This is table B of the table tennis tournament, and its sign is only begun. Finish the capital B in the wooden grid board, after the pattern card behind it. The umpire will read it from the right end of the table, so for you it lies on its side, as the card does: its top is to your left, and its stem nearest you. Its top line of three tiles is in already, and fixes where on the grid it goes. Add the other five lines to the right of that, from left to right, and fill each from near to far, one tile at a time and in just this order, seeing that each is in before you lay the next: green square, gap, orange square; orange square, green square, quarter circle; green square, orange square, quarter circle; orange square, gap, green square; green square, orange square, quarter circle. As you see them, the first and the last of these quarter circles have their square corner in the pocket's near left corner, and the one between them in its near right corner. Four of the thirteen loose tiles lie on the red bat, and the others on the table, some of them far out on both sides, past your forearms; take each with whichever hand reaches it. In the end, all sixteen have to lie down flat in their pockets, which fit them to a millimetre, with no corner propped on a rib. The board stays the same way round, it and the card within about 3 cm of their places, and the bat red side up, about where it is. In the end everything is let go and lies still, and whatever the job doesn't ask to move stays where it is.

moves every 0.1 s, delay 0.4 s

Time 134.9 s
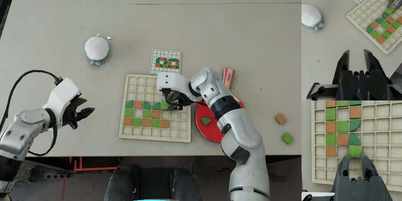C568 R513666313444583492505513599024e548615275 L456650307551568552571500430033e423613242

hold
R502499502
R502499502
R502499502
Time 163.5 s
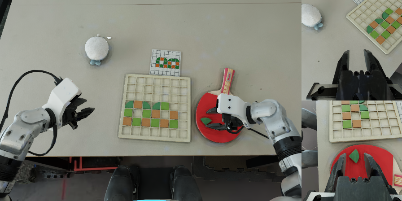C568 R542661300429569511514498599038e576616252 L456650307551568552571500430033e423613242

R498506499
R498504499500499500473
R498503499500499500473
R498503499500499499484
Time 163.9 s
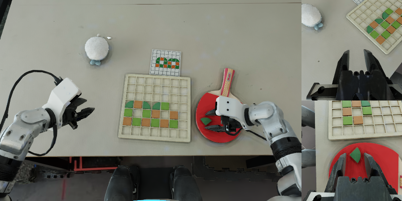C568 R543664300429570511513498599038e575617252 L456650307551568552571500430033e423613242

R498503499500499499489
R498503498500499500489
R498503498499499500489
R495494500499501499490
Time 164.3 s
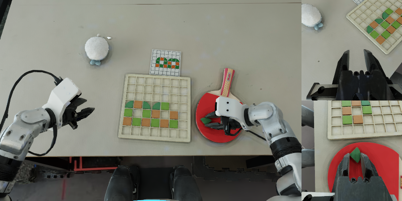C568 R543665300429569511513498599023e575618252 L456650307551568552571500430033e423613242

R493484502498504498490
R480477509497514496490
R469476516496523494490
R461485519493530492490
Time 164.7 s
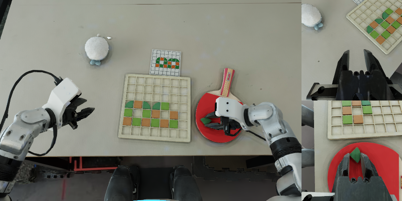C568 R543665300429570511513498599023e575617252 L456650307551568552571500430033e423613242

R460495519491533492490
R464507517489533492490
R468513515489531492490
R477517512490525493490
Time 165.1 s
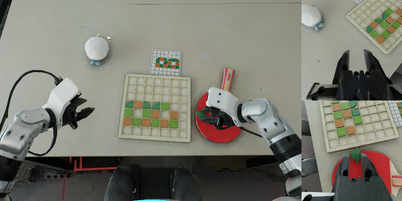C568 R536657304436574522532499595023e576614253 L456650307551568552571500430033e423613242

R485518510493520494490
R495514508496512495490
R496508506499506497490
R500503504500502498490
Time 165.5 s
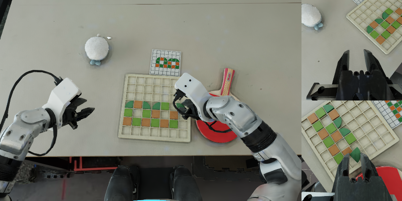C568 R521659310452581534564506577023e567619262 L456650307551568552571500430033e423613242

R496499503
R497498502
R497497502
R496497502
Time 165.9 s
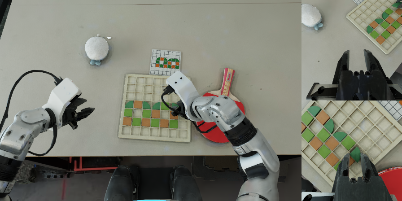C568 R519664311461585535575507566023e560624265 L456650307551568552571500430033e423613242

R496497502
R496497502
R496497502
R496497502
R497497502
R498499501
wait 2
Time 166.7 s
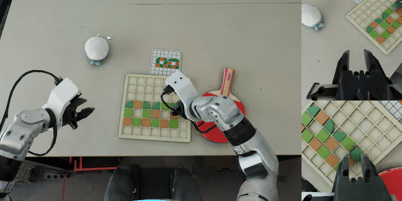C568 R518664312461585535575508565023e559624265 L456650307551568552571500430033e423613242

R500502500501500499490
R501504500
R501507500
R501510499
R502507500
R501504499
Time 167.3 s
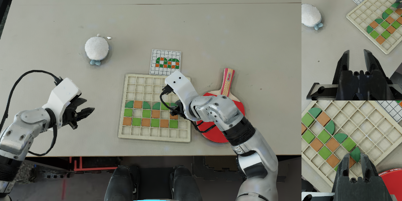C568 R518664312461585535575507566023e559624266 L456650307551568552571500430033e423613242

R501502499
hold
hold
hold
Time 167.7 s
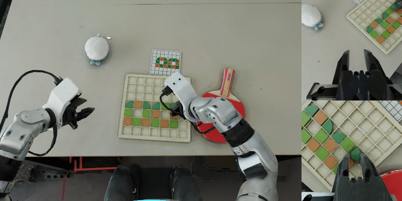C568 R518666312462585537575505566023e559624265 L456650307551568552571500430033e423613242

hold
R499502501
R498502503
R497501503
R497501503
R498501501
hold
R499500500500501500514
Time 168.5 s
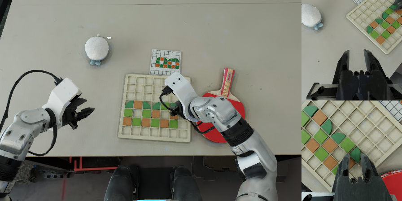C568 R518666313462585536575506566023e559624265 L456650307551568552571500430033e423613242

R499500500500501500510
R498500500500500500506
hold
hold
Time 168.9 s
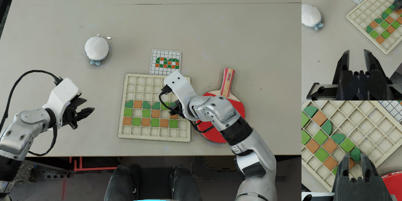C568 R518666313462585536575506566025e558624266 L456650307551568552571500430033e423613242

hold
hold
hold
hold
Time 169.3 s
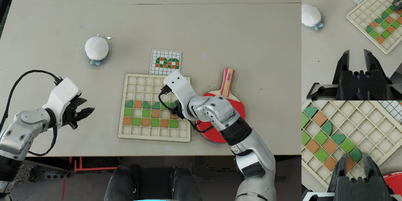C568 R517666313462585536575506566033e558624266 L456650307551568552571500430033e423613242

hold
R502490500
R504480500501500501500
R517467498504499503500
R530460496507498504500
R546464493510497506500
R551472490511495508500
R553480492513494509500
R550483495515493509500
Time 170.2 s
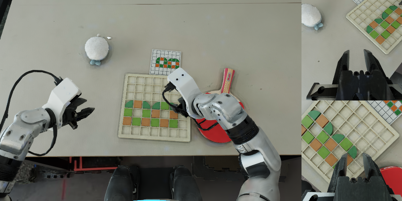C568 R522659313462584539575504565033e562621264 L456650307551568552571500430033e423613242

R541487498513494508500
R535488501512496506500
R523490503508497504500
R517493502505499502500
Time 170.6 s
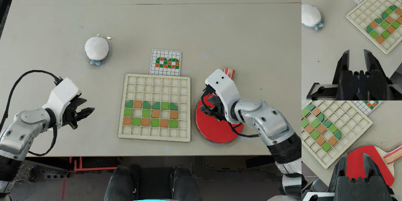C568 R541653309454577545573504568033e577614252 L456650307551568552571500430033e423613242

R510495502503500500500
R508498500
R506498500
R506499500
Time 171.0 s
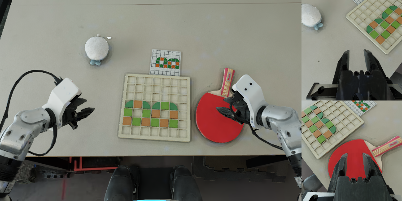C568 R551651309446568550569503572033e581611244 L456650307551568552571500430033e423613242

R506499500
R506499500
R505499500
R505499500
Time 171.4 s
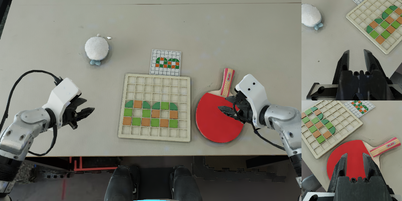C568 R552650310445566551569502573033e581611243 L456650307551568552571500430033e423613242

R504499500
R503499500
R503499500
R503499500
R503499500
R503499500
R503499499
R502500499
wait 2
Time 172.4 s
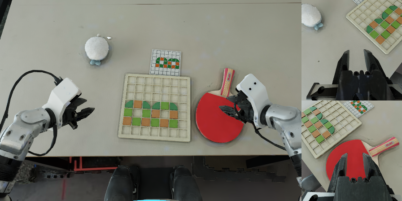C568 R553650310446567551569501572033e581611243 L456650307551568552571500430033e423613242

hold
hold
hold
hold
